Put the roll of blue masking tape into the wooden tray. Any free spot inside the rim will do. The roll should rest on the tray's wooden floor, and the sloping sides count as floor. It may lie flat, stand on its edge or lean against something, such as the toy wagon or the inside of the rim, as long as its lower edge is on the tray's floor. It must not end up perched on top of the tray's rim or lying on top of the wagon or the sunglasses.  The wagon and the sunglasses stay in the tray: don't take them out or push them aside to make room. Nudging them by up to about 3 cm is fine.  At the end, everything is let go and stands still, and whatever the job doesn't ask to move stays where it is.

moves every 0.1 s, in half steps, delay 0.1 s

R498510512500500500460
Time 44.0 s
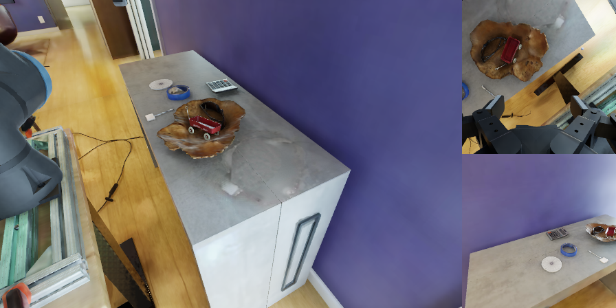C541 R458518376499600501482501402085

R495520526500500500460
R488548560500500500460
R479572589
R472600623500500500468
R465620647500500500484
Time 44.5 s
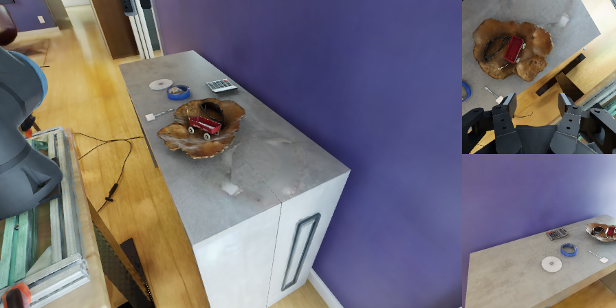C541 R457523383500600501482501402045

R461634663500500502493
R458642673498500502493
R454646677
R454648681
R452648681
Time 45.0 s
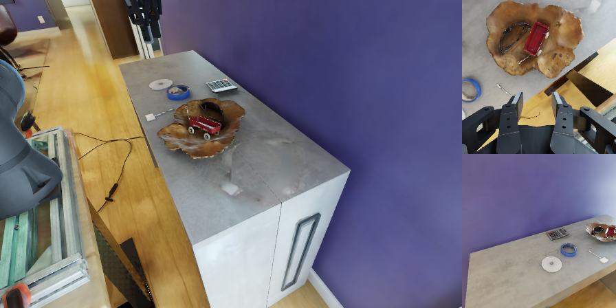C541 R452543409500600501482501402038

R452648681
R452650679
R454648679
R454648679
R456648681
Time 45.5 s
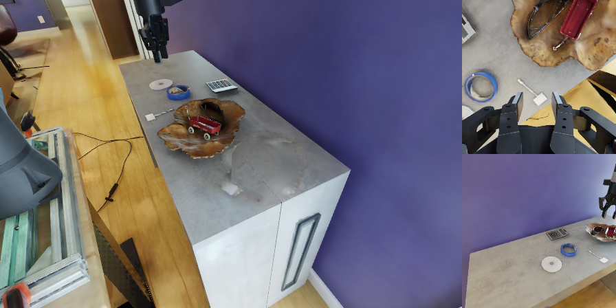C541 R446564436499600500482500402038

R456648675
R459646669
R463638645
R468630621
R477608585
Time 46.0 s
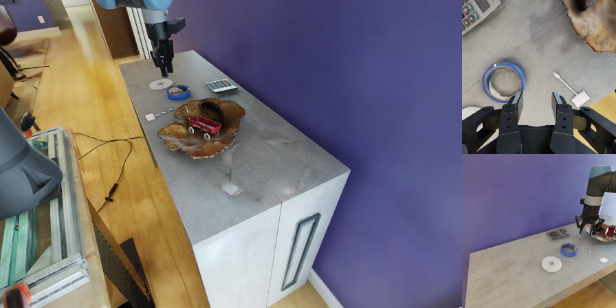C541 R441585461499600500482500402038

R484590556
R489562532
R493540516
R494522506
R496512502
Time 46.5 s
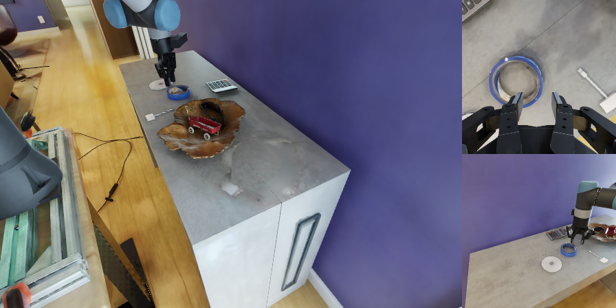C541 R439596468499600500482500402038

R496506500
hold
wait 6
R508510496500500498500
R514524492
R514538492
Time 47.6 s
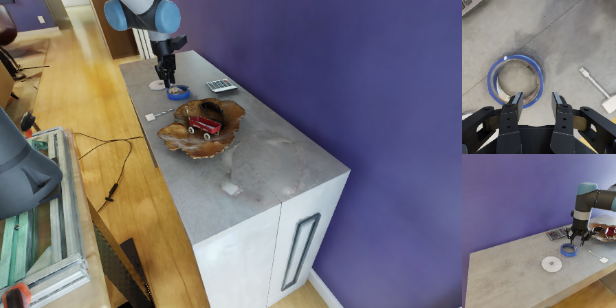C541 R439597468500600500482500402038

R514550492
R510552494
R508550496
R506546498
R504544498
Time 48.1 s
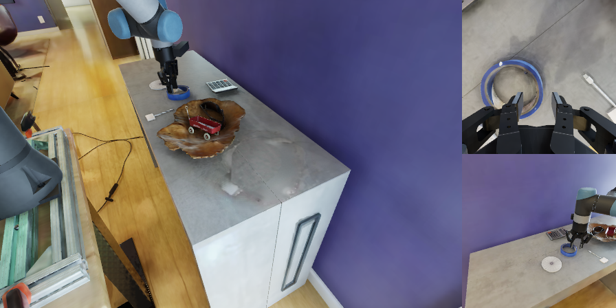C541 R440603467500600500482500402038

R504534498
R502524498
R502516496
R502512496
R502508496
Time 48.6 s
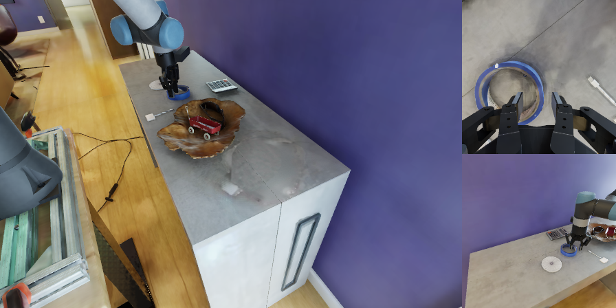C541 R440606467500600500482500402038

R502508498
R502506498
R502504498
hold
hold
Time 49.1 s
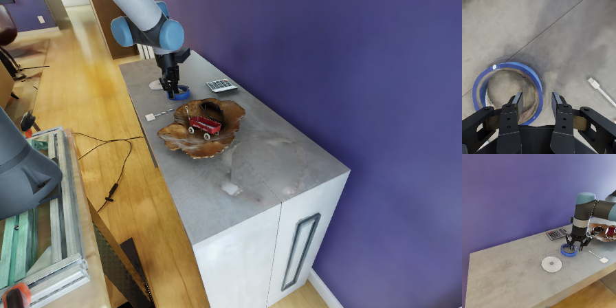C541 R440607467500600500482500402038

hold
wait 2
R500498502500500498462
R500498502500500498462
R500498502500500500462
hold
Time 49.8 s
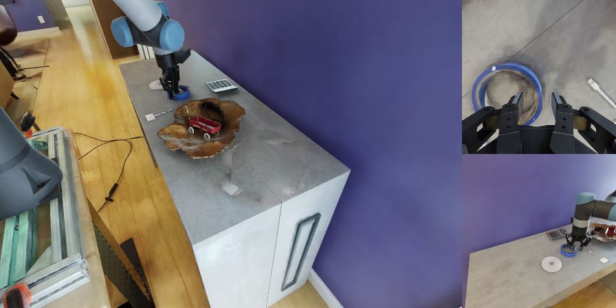C541 R441607467501600500482500402023

R498496502500500500477
R498496502500500500490
R498482502500500500489
R500470502500500500489
R500434500
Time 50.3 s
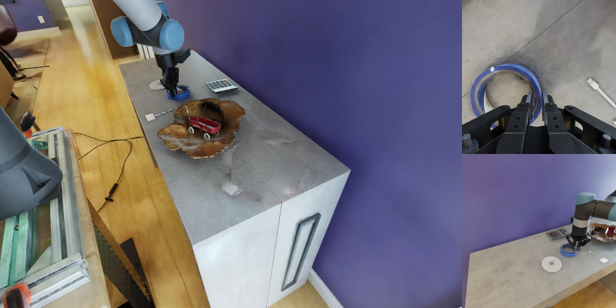C541 R440607467500600500482500402011

R502402498
R505364482
R509334464498500502490
R520332423494500506490
R532340385492500508490
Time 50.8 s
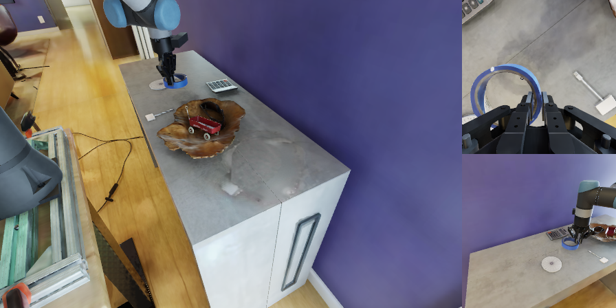C541 R441589464500600499482499402011

R541378345488500510490
R548414315486500512490
R551448296484500513490
R553472284482500515490
R553486280481500517490
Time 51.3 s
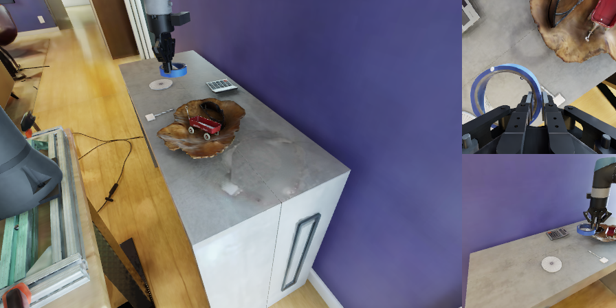C541 R448574439494600492482491402011

R553494276481500517490
R553498276481500517490
R553500276482500515490
R551512282483500515490
R549524289486500514490
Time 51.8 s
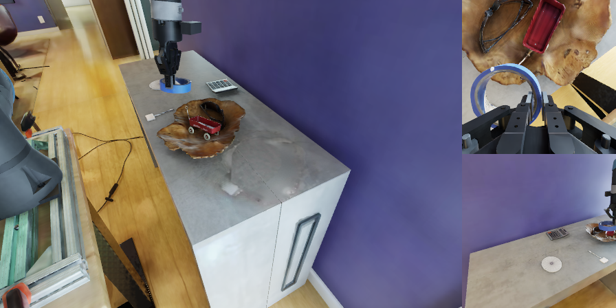C541 R456573406486597482484480403011

R542540317490500510490
R535552343492500508490
R526550383496500504490
R519546413
R512532444
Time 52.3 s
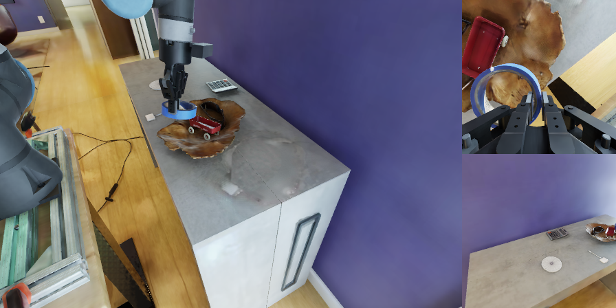C541 R462579382482596478485475404011

R507522466
R505512480
R502508488
R500506494
R500504496
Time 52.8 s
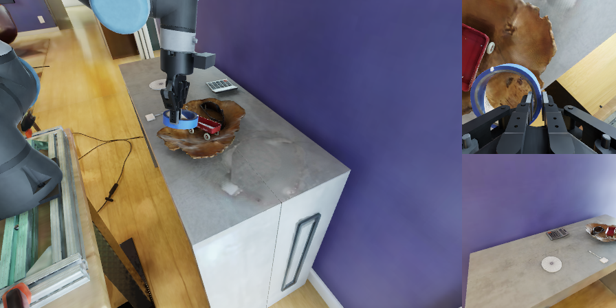C541 R463582378482596478485475404010

R500504496
hold
hold
hold
hold
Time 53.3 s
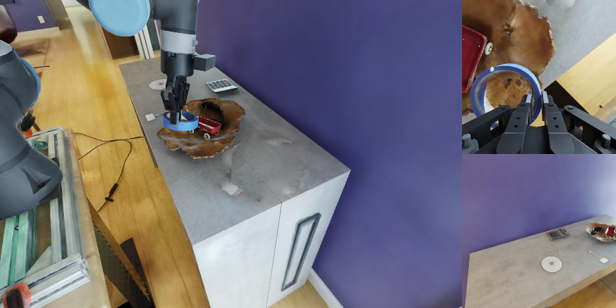C541 R463582378482596478485475404010

hold
R502514498
R502528496
R502550494500500502490
R502566494
R502566496
R502562498
R500550500
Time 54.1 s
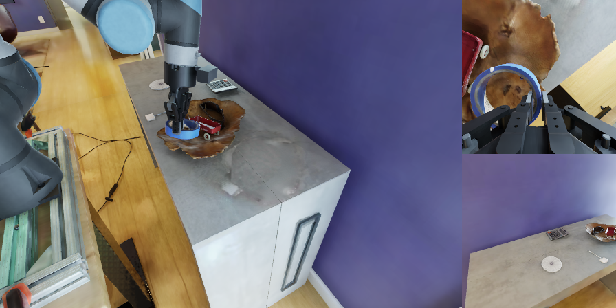C541 R463590377481596478485474404010

R500540500
R500526500
R500516500
R500508500
hold
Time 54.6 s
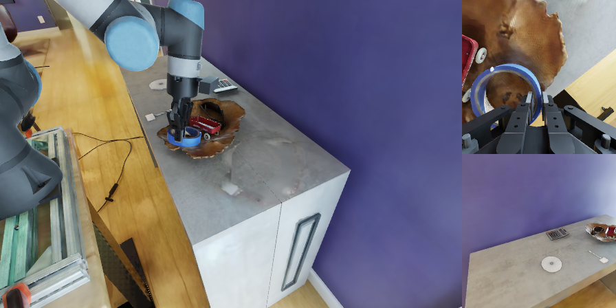C541 R463595377481596477485474404010

hold
R500500500500500500525
R500498500500500500525
R500498500500500500525
R500498500500500500525
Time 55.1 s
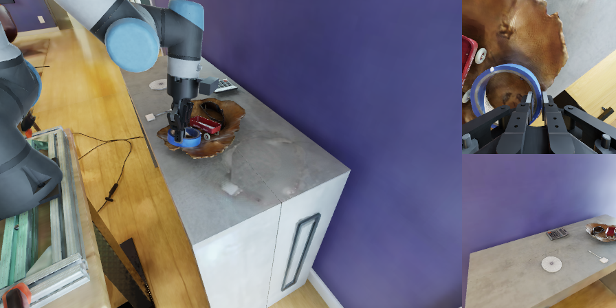C541 R463595377481596477485474404020

R502488502500500500516
R504480504
R508458508
R510438512
R510410512
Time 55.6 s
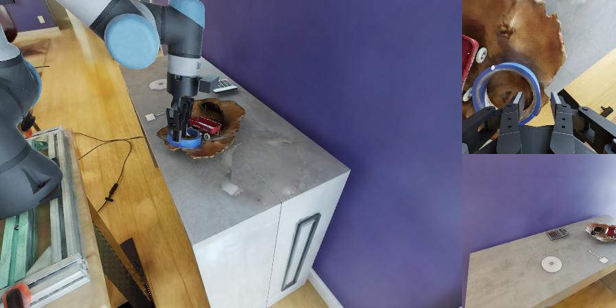C541 R464593377480595477485474405035

R508386512
R506378510
R504378506
R502398506
R500416504
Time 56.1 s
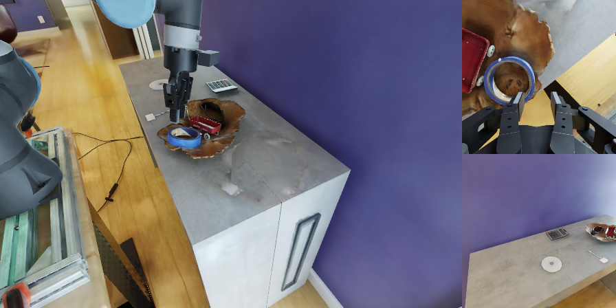C541 R465576378480595477485474405035

R500444504
R500464504
R500480504
R500488504
R502492504
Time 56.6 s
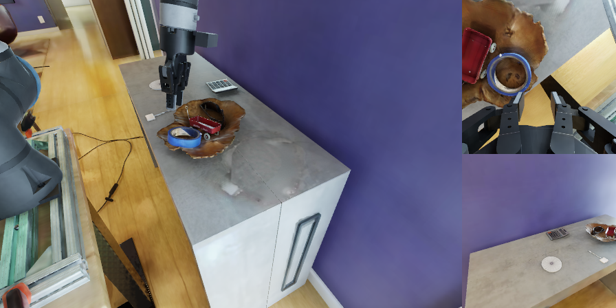C541 R465570378480595477485474405035

R502494504
R502498504
R500500502
hold
hold
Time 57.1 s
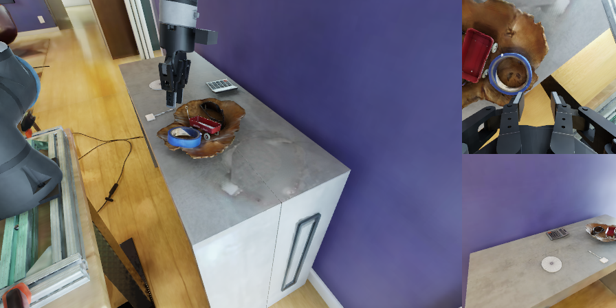C541 R465569379481596477485474404035

hold
hold
hold
hold
hold
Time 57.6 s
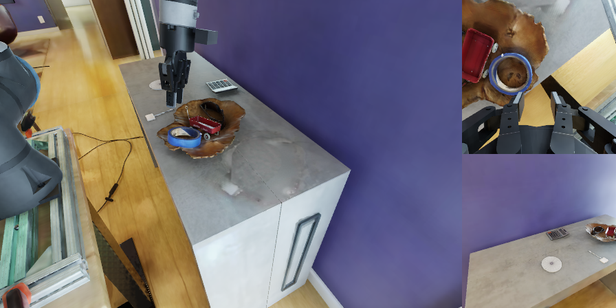C541 R465569379481596478485475404035

hold
hold
hold
hold
hold
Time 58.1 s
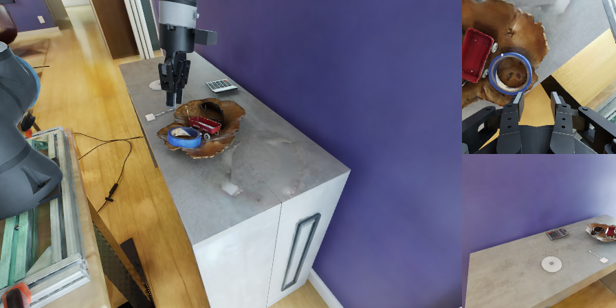C541 R465569379481596478485475404035

done
